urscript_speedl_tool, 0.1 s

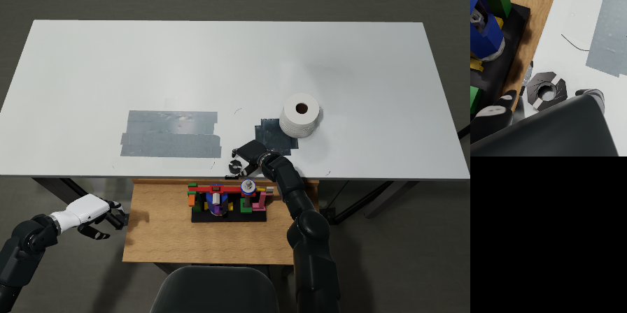R 6 1122 518, -54 84 -9, -28 -8 96, 66, tips -15 69 196, -8 146 189, -19 101 133, -40 110 125, -61 122 120. L -336 970 263, 68 63 -37, 49 -2 87, 60, tips 62 76 160, 54 168 157, 50 112 118, 72 114 107, 94 120 97. Camera 1145, 0 90 44, 100 0 0

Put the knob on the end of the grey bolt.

speedl(in_tool([-0.003, 0.003, 0.007, 0.00, -0.01, 0.03]), a=5) # right
rq_move(69) # right
set_thumb([0.000, 0.000, 0.000]) # right
set_index([0.000, 0.000, 0.000]) # right
set_middle([0.000, 0.000, 0.000]) # right
set_ring([0.000, 0.000, 0.000]) # right
set_little([0.000, 0.000, 0.000]) # right
speedl(in_tool([0.000, 0.000, 0.000, 0.00, 0.00, 0.00]), a=5) # left
rq_move(89) # left
set_thumb([0.000, 0.000, 0.000]) # left
set_index([0.000, 0.000, 0.000]) # left
set_middle([0.000, 0.000, 0.000]) # left
set_ring([0.000, 0.000, 0.000]) # left
set_little([0.000, 0.000, 0.000]) # left
